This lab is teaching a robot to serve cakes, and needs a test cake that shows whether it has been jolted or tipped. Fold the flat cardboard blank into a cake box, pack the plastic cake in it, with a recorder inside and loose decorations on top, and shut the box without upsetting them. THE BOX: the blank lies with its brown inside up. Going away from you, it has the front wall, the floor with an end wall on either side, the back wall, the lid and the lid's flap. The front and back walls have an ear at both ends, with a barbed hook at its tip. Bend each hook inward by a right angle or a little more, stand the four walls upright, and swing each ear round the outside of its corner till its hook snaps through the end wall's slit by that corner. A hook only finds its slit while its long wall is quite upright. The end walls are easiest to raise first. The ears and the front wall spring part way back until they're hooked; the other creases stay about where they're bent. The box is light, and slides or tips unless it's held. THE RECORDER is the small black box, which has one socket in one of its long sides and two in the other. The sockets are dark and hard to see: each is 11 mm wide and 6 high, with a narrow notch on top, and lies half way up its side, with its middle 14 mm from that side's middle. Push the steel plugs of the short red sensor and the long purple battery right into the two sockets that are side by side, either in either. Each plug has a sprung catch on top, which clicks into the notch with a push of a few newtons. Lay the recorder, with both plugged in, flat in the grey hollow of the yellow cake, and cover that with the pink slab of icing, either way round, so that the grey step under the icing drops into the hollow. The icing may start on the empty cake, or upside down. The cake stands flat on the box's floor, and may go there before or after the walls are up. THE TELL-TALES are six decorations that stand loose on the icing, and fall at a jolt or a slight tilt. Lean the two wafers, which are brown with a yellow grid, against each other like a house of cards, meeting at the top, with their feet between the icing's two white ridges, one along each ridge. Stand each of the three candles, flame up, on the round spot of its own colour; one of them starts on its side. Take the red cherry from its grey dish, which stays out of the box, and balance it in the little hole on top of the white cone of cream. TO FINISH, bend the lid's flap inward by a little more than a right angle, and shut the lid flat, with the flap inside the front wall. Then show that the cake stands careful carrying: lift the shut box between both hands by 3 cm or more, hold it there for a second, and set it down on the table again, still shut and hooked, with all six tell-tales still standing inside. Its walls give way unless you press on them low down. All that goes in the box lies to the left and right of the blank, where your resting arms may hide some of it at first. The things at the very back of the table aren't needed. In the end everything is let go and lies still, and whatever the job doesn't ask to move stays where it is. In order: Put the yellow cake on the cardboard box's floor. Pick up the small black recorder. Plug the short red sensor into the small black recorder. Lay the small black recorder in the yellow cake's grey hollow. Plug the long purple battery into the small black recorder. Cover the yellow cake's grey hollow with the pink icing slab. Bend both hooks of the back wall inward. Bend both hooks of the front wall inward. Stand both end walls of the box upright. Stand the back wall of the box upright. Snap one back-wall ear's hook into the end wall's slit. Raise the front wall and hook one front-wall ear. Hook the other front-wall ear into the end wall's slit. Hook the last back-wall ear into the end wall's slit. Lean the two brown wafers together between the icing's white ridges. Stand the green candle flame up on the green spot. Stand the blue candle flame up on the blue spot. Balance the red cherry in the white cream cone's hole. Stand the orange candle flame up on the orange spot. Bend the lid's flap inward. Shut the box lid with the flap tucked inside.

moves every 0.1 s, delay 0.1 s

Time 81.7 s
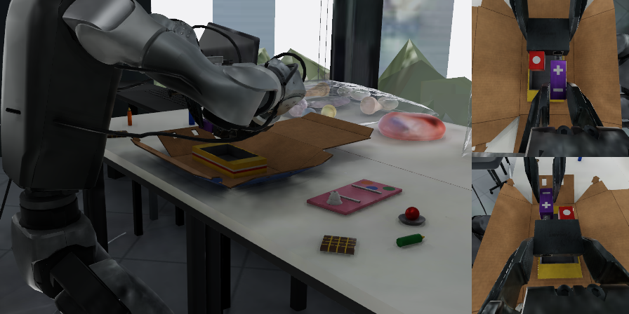C516 R500558512454557568583502555056e501533440 L487567526530583452417497444020e429529554

L501500499
L502500498
L502500497
L502501497
L502501497
L502501496
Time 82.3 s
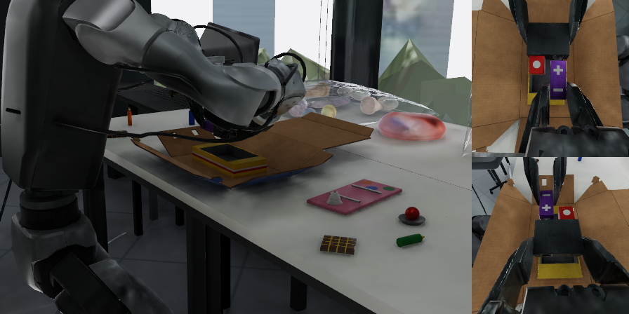C516 R500558512454557568583502555056e501533440 L488567525530582452417497444020e430529554

L503500496
L504500495
L504499493
L504499493
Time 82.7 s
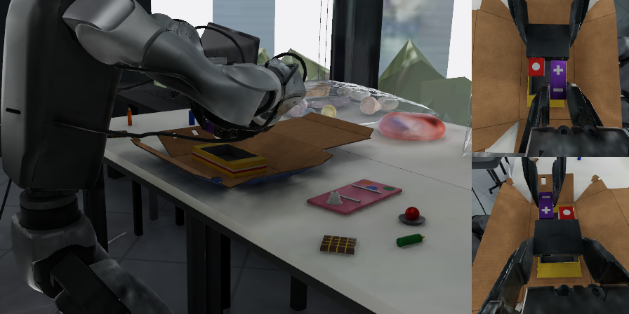C516 R500559512454557568584502555056e501533440 L489567524530583452418497443020e432529554

L502499496
L502499496
R498499501 L502499496
R498499501 L502499496
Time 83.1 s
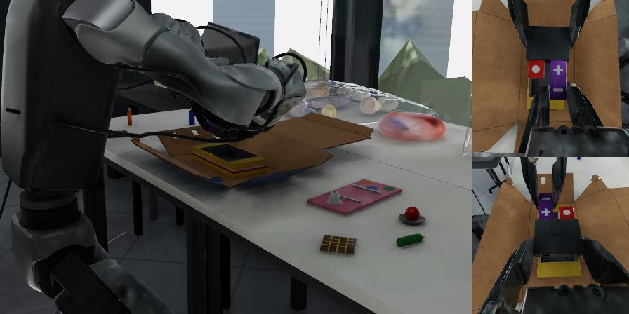C516 R501559512454557568584502554056e501533440 L489567523529583453418496443020e432529553

R498499501 L502499496
R498499501 L502499496
R498499501 L501499496
R498499501 L501499497
R498499501 L501499497
R498499501 L500499499
R498499501500499500523
R498499501500499500523
R501501499499500500516
R502503497
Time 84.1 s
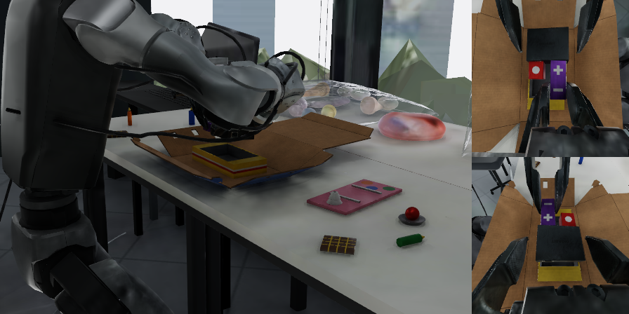C516 R499558513453556568583501556077e501533440 L490567523530583453417497444020e432529553

R503503498
R503504498
R503504497
R504504497
R504504497
R508499490
R512494484
R517492478498505500500
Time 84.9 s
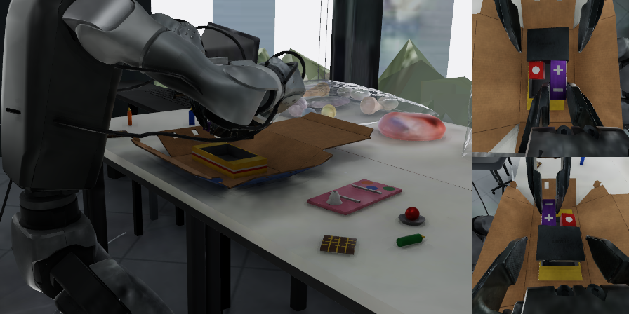C516 R500557512452556568582501557078e501533439 L489567523530583452417497444020e432529553

R518493477498507500500
R523499473497513500500
R527502471496518501500
R531505469495521501500
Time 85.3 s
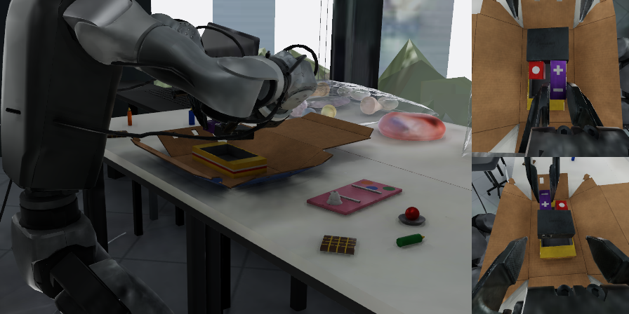C516 R506555503459557571587502549078e499529433 L489567523530583452417497444020e432529553

R532505469495522500500
R524505478496516500500
R524505478496516500500
R529507474496519500500
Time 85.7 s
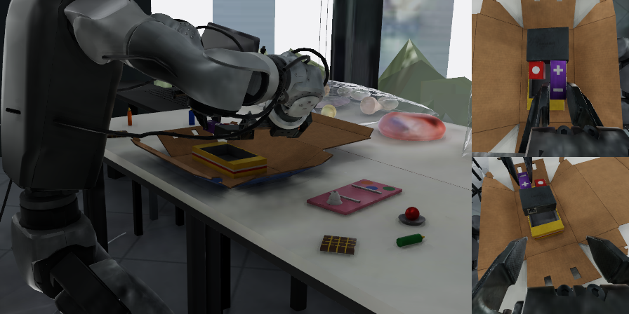C516 R514556495474559576595504530078e496526425 L489567523530583452417497444020e432529553

R524508476495516501500
R526506477496516500500
R530507473495519500500
R534510467494523501505
